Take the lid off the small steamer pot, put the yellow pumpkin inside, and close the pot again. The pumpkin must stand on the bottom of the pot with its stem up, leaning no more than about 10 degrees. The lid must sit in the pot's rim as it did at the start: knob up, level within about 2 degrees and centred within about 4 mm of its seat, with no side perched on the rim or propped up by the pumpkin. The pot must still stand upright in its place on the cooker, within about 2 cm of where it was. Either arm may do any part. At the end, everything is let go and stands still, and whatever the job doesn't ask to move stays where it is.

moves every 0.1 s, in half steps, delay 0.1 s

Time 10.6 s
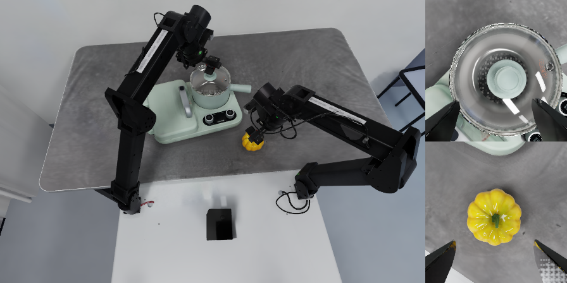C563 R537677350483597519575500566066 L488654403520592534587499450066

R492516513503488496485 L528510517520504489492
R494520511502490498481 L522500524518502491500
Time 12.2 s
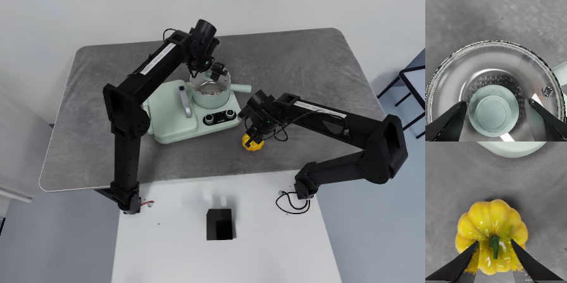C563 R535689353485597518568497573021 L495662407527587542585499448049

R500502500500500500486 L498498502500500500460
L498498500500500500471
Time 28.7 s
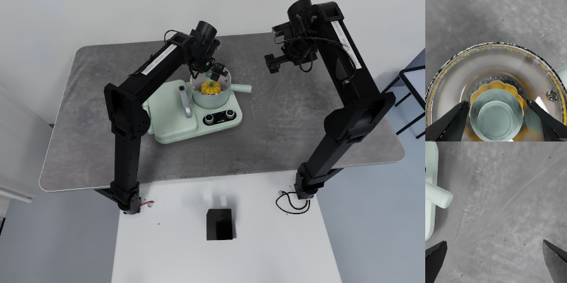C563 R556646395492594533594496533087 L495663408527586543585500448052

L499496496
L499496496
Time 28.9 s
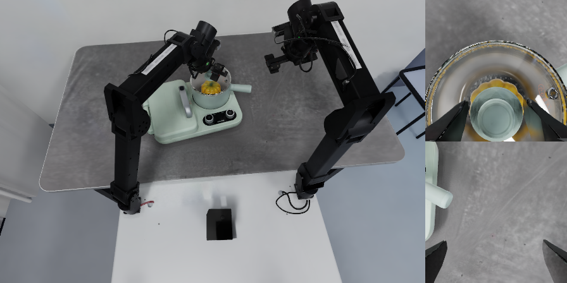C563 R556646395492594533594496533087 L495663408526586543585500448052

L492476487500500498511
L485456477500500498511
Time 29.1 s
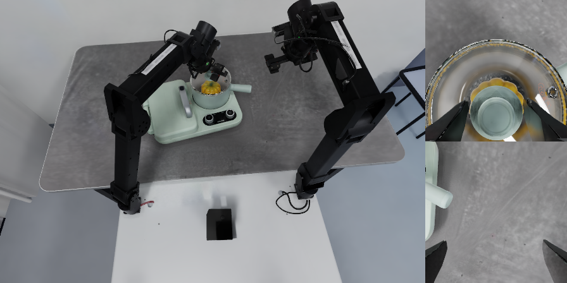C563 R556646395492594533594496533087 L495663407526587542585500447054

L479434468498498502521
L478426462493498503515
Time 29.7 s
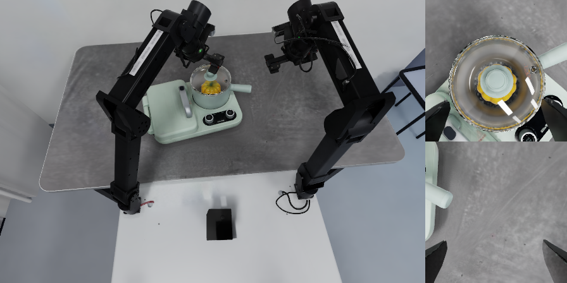C563 R556646395492594533594496533087 L490645400525588540585500448087

L499508494
L500504498
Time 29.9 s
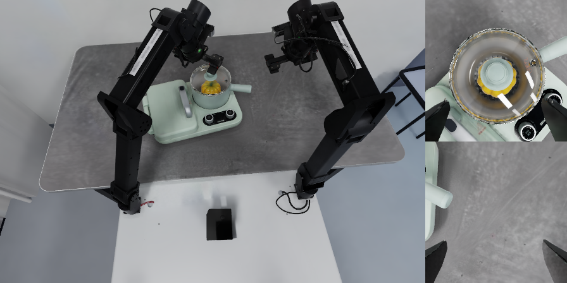C563 R556646395492594533594496533087 L489645399524589538585500448087

hold
hold
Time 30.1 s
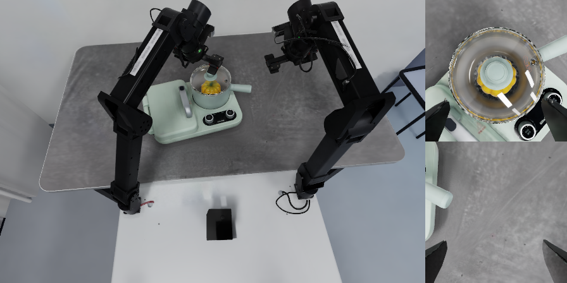C563 R556646395492594533594496533087 L489645399523590538585500448087

hold
hold
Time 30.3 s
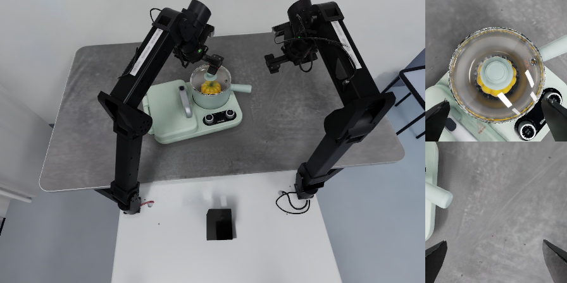C563 R556646395492594533594496533087 L489645399523590538585500448087

hold
hold
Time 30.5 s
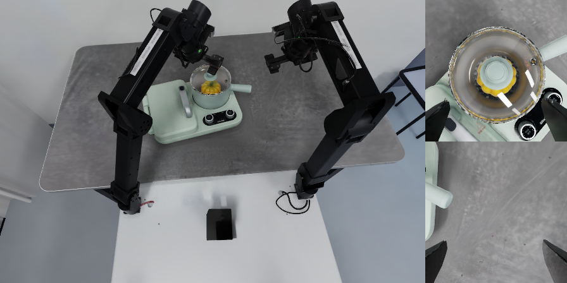C563 R556646395492594533594496533087 L489646399523590538585500448087

hold
hold
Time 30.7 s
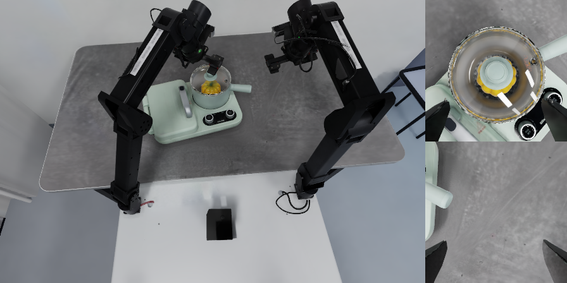C563 R556646395492594533594496533087 L489646399523590538585500448087

hold
hold
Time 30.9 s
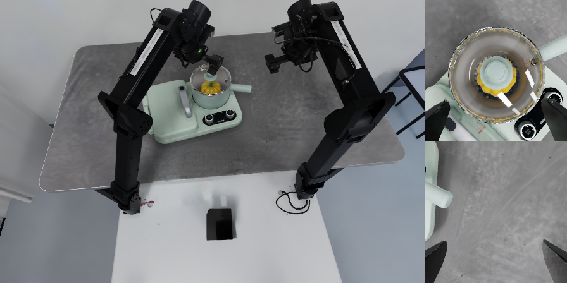C563 R556646395492594533594496533087 L489646399523590537585500448087

hold
hold
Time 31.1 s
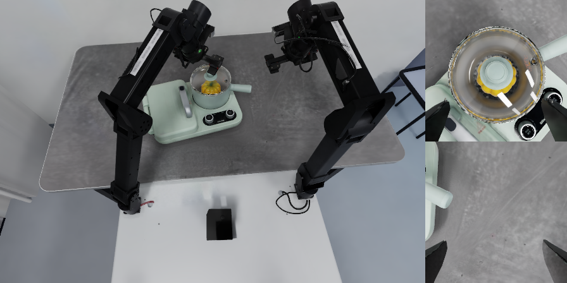C563 R556646395492594533594496533087 L489646399523590537585500448087

done
